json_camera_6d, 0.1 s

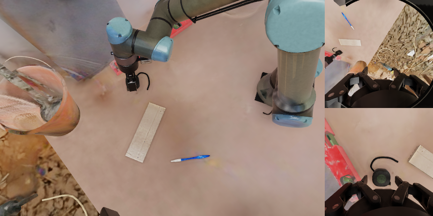R -124 -115 948, 0 36 93, 18 92 -36, 88. L -135 243 399, -44 18 88, -35 87 -35, 87. Camera 877, -1 -36 -93
{"right": {"position": [-0.124, -0.115, 0.948], "rotation": [0.983, -0.171, 0.068, 0.184, 0.916, -0.356], "gripper": 0.088}, "left": {"position": [-0.135, 0.243, 0.399], "rotation": [0.826, 0.463, 0.322, -0.351, 0.869, -0.349], "gripper": 0.087}}

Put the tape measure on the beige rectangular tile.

{"right": {"position": [-0.123, -0.114, 0.952], "rotation": [0.982, -0.177, 0.069, 0.190, 0.915, -0.356], "gripper": 0.088}, "left": {"position": [-0.135, 0.243, 0.399], "rotation": [0.826, 0.463, 0.322, -0.351, 0.869, -0.349], "gripper": 0.087}}
